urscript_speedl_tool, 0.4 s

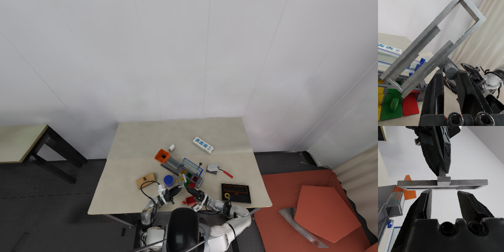R -28 916 296, -81 -41 43, 33 -91 -24, 33. L -80 899 295, 84 -10 54, 45 -42 -79, 14. Camera 1093, -2 76 65, 100 3 0

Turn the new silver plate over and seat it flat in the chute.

speedl(in_tool([-0.046, 0.010, -0.067, 0.07, -0.41, 0.50]), a=5) # right
rq_move(153) # right
speedl(in_tool([0.019, -0.015, 0.035, 0.01, -0.59, 0.23]), a=5) # left
rq_move(255) # left
